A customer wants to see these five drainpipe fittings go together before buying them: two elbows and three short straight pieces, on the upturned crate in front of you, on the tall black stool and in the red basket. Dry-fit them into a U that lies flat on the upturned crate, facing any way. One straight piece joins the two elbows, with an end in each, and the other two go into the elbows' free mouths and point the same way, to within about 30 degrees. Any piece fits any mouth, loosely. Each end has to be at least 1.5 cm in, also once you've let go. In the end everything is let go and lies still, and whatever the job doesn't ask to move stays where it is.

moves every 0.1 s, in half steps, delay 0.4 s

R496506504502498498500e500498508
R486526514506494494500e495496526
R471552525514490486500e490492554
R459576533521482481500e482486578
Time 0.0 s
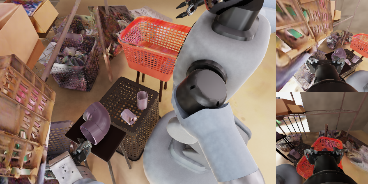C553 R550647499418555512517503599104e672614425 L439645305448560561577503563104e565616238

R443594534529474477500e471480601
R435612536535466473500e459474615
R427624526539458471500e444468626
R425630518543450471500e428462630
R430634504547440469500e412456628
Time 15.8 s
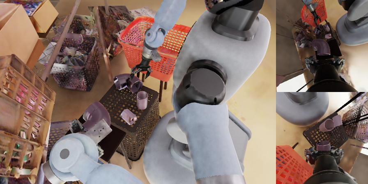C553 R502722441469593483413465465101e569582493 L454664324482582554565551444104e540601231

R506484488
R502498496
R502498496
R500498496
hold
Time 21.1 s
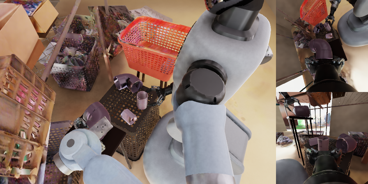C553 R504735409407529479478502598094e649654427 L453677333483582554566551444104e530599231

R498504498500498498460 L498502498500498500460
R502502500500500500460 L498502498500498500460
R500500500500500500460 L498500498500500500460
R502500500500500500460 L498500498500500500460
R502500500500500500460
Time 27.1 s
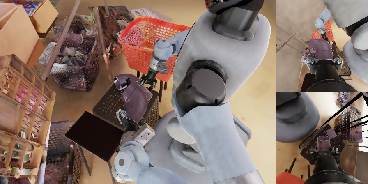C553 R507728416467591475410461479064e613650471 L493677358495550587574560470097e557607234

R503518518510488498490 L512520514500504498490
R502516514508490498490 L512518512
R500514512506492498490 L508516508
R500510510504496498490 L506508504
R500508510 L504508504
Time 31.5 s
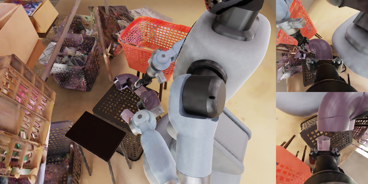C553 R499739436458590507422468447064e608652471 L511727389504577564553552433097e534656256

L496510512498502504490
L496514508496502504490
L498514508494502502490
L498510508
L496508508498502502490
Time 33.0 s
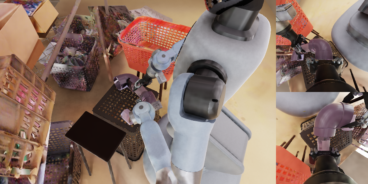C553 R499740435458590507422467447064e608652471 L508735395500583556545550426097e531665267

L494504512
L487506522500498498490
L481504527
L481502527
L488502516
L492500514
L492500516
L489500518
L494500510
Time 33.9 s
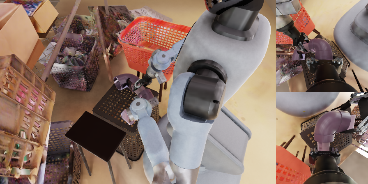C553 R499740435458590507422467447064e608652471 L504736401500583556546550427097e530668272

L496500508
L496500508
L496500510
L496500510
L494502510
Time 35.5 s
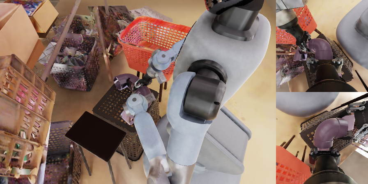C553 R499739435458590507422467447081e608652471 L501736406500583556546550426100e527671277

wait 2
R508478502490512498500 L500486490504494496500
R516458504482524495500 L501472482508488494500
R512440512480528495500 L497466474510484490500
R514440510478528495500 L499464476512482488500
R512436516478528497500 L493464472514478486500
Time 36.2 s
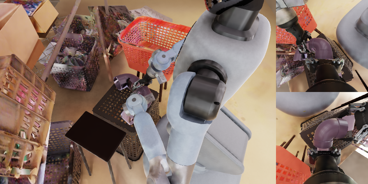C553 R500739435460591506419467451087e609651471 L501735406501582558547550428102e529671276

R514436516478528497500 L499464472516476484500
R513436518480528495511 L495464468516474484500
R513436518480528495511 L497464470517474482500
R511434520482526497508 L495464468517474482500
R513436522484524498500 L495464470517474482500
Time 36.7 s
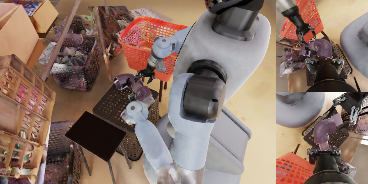C553 R505725437465593497409465480087e613646474 L500726400499574567564552444102e537665267

R513436520482524497500 L495464470517474482482
R513436520482524495500e517450525 L495464470517472482482
R513436522484522496500e517444525 L495462470517472482486
R509432528488520498500 L497462470519474483500
R509430526488520500500 L495460470518474485500
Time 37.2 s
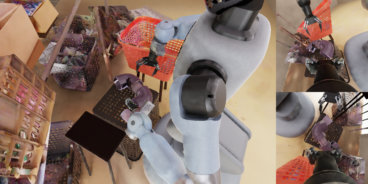C553 R510710441467594488406468509098e618638477 L498716394493563578583547470099e551657259

R513432524486520498500 L495464468517474482500
R515432524486520498500 L495460468517474482500
R515430526486522498500e528422515 L493458466517474482500
R517426529486522498500e530406515 L493454466517474482500
R519424533488520496500 L493454466517472482500
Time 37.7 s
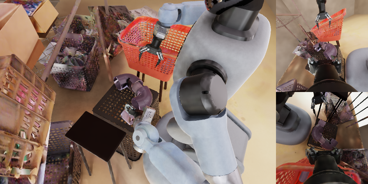C553 R514693445468593480408475531098e624625482 L497706387482551584593536498085e567648256

R517426532488518496500 L493454466516474484500
R515428532490518498500e526450493 L495456466514478484500
R507460522496510498500e516482492 L497474480508488492500
R504490508 L500492494
Le494496492
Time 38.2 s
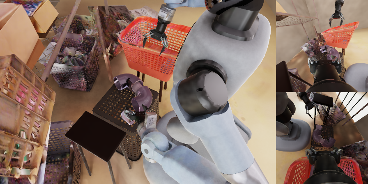C553 R519672451467590473416485552098e631608483 L494693378468540586595517528085e581638256

Le492496492
hold
hold
hold
hold
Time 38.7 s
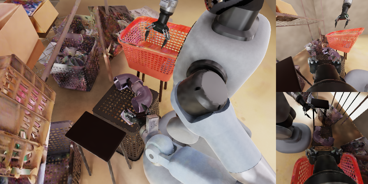C553 R520670453467590472417486554098e633604483 L493691376465539585594515531085e585633256

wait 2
R504504504500502500500e502506498
R513520520498504494500e504492500
R531542541499508482500e500464504
R546558563501510474500e494440510
R560570580501512470500e486426512
R573580592501514466500e472418515
R581586600503512462500e451414521
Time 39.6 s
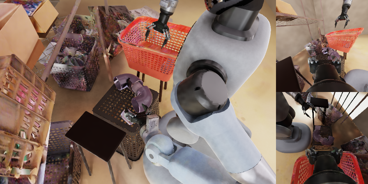C553 R524674459473593474418492557098e632599484 L494691377466539586594515531085e585633256

R585586604507510460500e429418524
R581586602507506460500e407432529
R571586596507502460500e387448529
R559586590507500464500e373470528
R544588575507496468500e367492524
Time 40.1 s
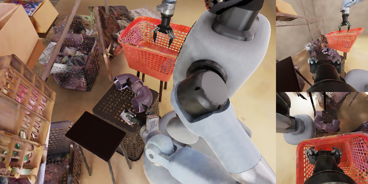C553 R541691480497598478424512564098e622583487 L494691377466539586594515531085e585633256

R532590561507492472500e367514518
R519590541503490476500e372532512
R509590522501490480500e386546507
R502586510500490484500e402554499
R500574498498490488500e422552496
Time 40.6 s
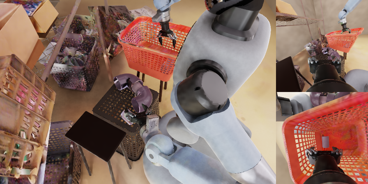C553 R554712501526596485428529563098e594576493 L494691377466539586594515531085e585633256

R500558494498494492500e446542494
R500536494e468526497
R500516496e488512498
R500506498
R502504498
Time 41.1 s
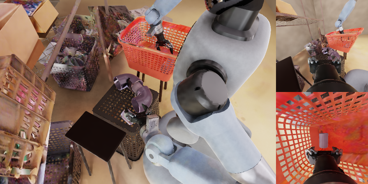C553 R555731503539591487428539557098e571585494 L494691377466539586594515531085e585633256

hold
hold
hold
L496498502502498498500e496502498
L488494512506494494500e484508492
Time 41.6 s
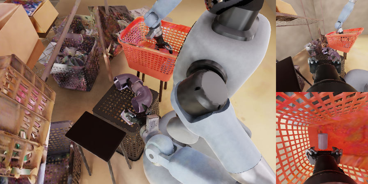C553 R555732503539591487428539557098e569587494 L494691377466539586594515531085e583634255

L477490521512488488500e466516485
L469492529515482482500e451522481
L469506531515480476500e439526478
L477524529511478470500e427528476
L485548522505478464500e419526476
L500568514497482460500e413522478
L512586500487484462500e411518479
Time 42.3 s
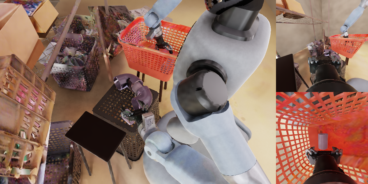C553 R555732503539591487428539557098e568587494 L487690381459535584589498545085e574637252

L524596487481488463500e412512482
L537600475477492465500e418506484
L537596465473494471500e426502488
L537580463475498477500e438500492
L531560467480500483500e454498495
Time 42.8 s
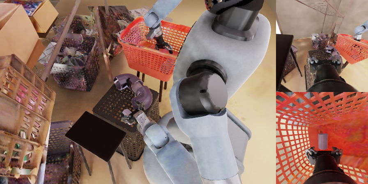C553 R555732503539591487428539557098e568587494 L487709381459554573574472562085e555641246

L517536476486500492500e472498497
L506514492494500496500e488500500
hold
L496498502
hold
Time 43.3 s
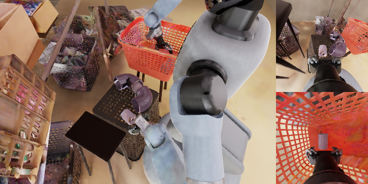C553 R555732503539591487428539557098e568587494 L496728372469575559566472570085e541641244

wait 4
R510520496 L492516514
R518540495500498500500 L483532528502498502500
R526548491 L481540533
R522542493 L485536530
R516532494 L487528524
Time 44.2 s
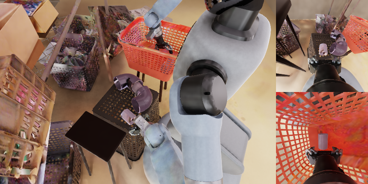C553 R555734503538591488427538557098e568589494 L495729373470575559566472570085e540643245

R512526496 L491522518
R508520498 L496520514
R508516498 L496518512
R506514498 L496514512
R506512498 L498512510
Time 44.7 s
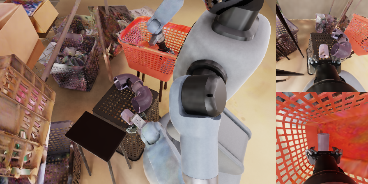C553 R560743501539591488427539556098e567594494 L491736380469574559565471570085e540651252

R504506500 L500506506
R502506500 L500506504e488504502
R502508500 L500508506e486504504
R504510498 L498510506
R504508498 L498510506
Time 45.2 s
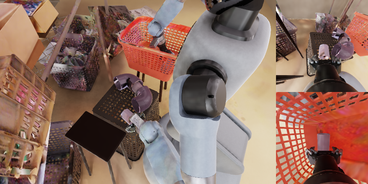C553 R561747500539591488427539556098e567597493 L490739382469574559565472570085e539654254

R502506498 L498506504
R502502500500500500460 L500502502500500500460
R500500500500500500460 L502500502500500500460
R500500500500500500460 L502500502500500500460
R500500502500500500460 L502500502500500500460
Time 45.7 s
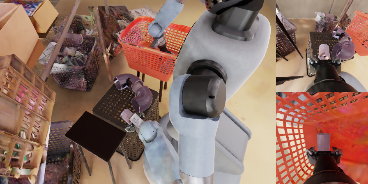C553 R562749500539591488427539556098e567598493 L489741383469574559565472570085e538655255

R500500502500500500460 L502500502500500500460
R500500500500500500460 L502500500500500500460
hold
hold
hold
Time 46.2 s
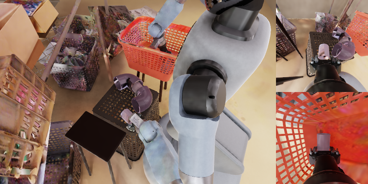C553 R562749500539591488427539556069e568596494 L489741383469574559565472570062e537655255

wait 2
R500468500502498502490 L500482500498506502490
R498438500 L498462502498510502490
R492408498506494504490 L492438506498518508490
R490394494508488504490 L488426510500524512490
R488394484508486506490 L484426514500530516490
R486402484508484506490 L482432513497534518490e411458479
R487412482508484504490 L482438515497534518490e402456485
R484420484508486504490 L484442516498536516490
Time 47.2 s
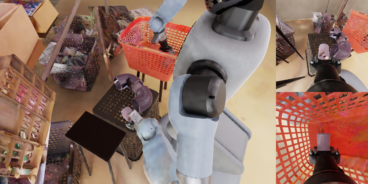C553 R560730502537593495423533554069e575583494 L489730384474575561576477560062e529650252

R486428484508486504490 L483448518498534516490
R486432486508486506490 L476452515497534518490
R484436486508486506490 L477454517498534516490e426458504
R484438486508486504490e515448480 L471456517498534516490e424456508
R482440485510486504490e507448478 L471458519497534518490
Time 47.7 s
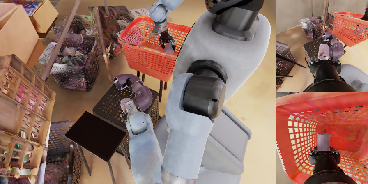C553 R557711500533594506416526548069e584568492 L486718386481574565592490538062e512642249

R480440487510486504490 L469460517497534518490
R480442485510484504490 L468464517498532516490
R482442487510484504490 L461464519495532518490
R480444483510484504490 L459464521495532518490e445478526
R478444485510486506490e503450470 L455462525497532518490e445478528
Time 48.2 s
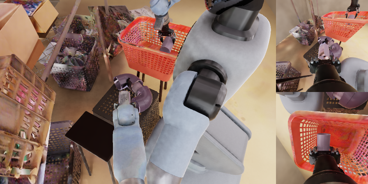C553 R552696498527595518410519539069e588556487 L481708391493573568600504507062e496634251

R488466490506492504490e499464478 L466476515498518512490
R500488496 L482490505
R506502496
hold
hold
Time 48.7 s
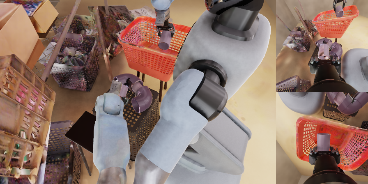C553 R546683496520594528405511529069e590547482 L473700396500575566597517481062e486630255

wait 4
L496502504e500504502
L486508516502504500490e496514514
L469514533506508502490e489530528
L455524549506510504490e483542544
L446532558504512504490e478552561
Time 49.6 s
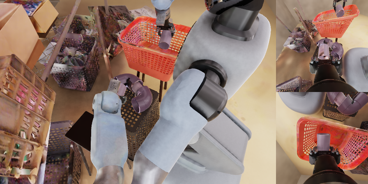C553 R546683495520594528405512530069e590546482 L473700396501575566597517480062e484632259

L444538568502516506490e474556575
L442546572500520508490e469554591
L448554577496524506490e467550603
L452558573490526506490e467544615
L458558571486528508490e468534623
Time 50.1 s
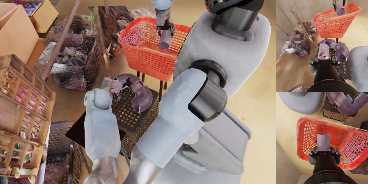C553 R547683495520594528405512530069e590546482 L464706408506573568593521470062e481641270

L466558563484530510490e470524625
L474556553480530507490e474512625
L479550539476528507490e479502621
L481540529476526507490e485496612
L483532520476524507490e489490600
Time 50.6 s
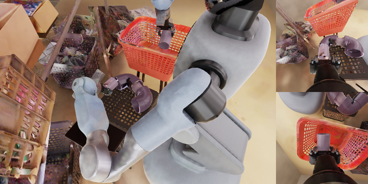C553 R546683495520594528405512530069e590546482 L455720426517579558580523445062e474651297

L488524512478520505490e494488582
L490514506484514506490e496488560
L492508502490508504490e497492534
L496504500e500496514
hold
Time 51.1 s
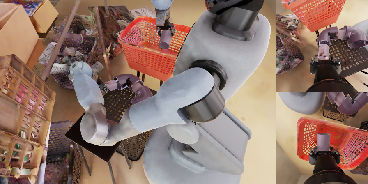C553 R546683495520594528405512530069e590546482 L452730433524591535563513424062e470651322

hold
hold
hold
R498484498504490496490
R494468494508480492490
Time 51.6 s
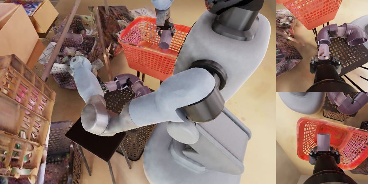C553 R547683495520594528405512530069e589544480 L451731433523593530560510421062e469650329

R486456484512470490490
R481454477514466488490e445448454
R477454471516466488490e437446448
R475454469516466488490
R475454465516466488490
R473454463516466488490
R469452459514464488490
